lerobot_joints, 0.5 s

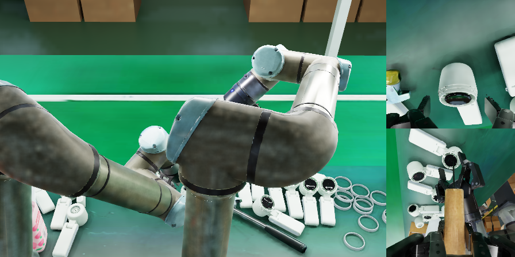R joints 68 -80 89 -66 -55 -137, 500 -109 279, -22 70 -68, -96 -27 3, 30. L joints 46 -75 127 -168 -90 -17, 492 -72 68, 32 -29 -90, 47 87 -12, 78. Camera -336 -81 962, 78 0 -62, 0 -100 0
{"right_j1.pos": 68.1, "right_j2.pos": -79.6, "right_j3.pos": 88.8, "right_j4.pos": -65.5, "right_j5.pos": -55.0, "right_j6.pos": -137.1, "right_grip.pos": 34, "left_j1.pos": 45.6, "left_j2.pos": -75.0, "left_j3.pos": 127.1, "left_j4.pos": -168.4, "left_j5.pos": -89.7, "left_j6.pos": -16.7, "left_grip.pos": 89}

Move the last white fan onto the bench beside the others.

{"right_j1.pos": 68.1, "right_j2.pos": -79.6, "right_j3.pos": 88.8, "right_j4.pos": -65.6, "right_j5.pos": -54.9, "right_j6.pos": -137.1, "right_grip.pos": 0, "left_j1.pos": 56.6, "left_j2.pos": -83.8, "left_j3.pos": 121.4, "left_j4.pos": -153.7, "left_j5.pos": -94.5, "left_j6.pos": -6.8, "left_grip.pos": 88}
